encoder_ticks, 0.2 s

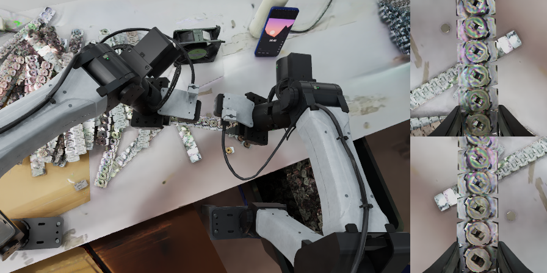R joints -3 78 58 -67 -31 -86, 229 -205 137, 6 50 -86, 99 -12 0, 30. L joints -46 108 92 -57 19 49, 248 -63 143, -6 -42 -91, -99 14 0, 30. Camera 73 -45 756, 20 -16 -97, -4 -99 16
2011,2938,2704,1281,1700,1074,30,1520,3278,3089,1395,2269,2605,30

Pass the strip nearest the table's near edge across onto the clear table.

2009,2938,2704,1281,1699,1073,0,1520,3278,3090,1395,2269,2605,0
